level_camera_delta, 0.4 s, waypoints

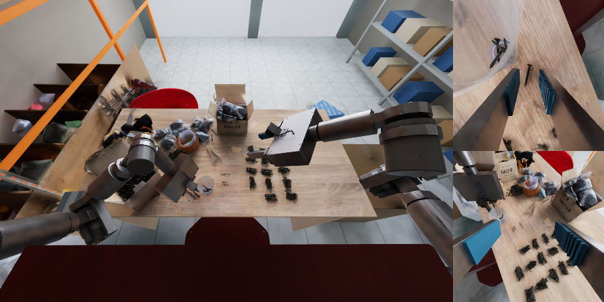R 95 390 270, -58 74 33, 50 0 87, 73. L -131 610 192, 29 95 -14, -44 0 -90, 25. Base. Head 0 57. Camera 634, 0 84 54, 100 0 0

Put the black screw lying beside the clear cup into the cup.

R500500500500500500501 L498506500500500501498 B500500500 E500500
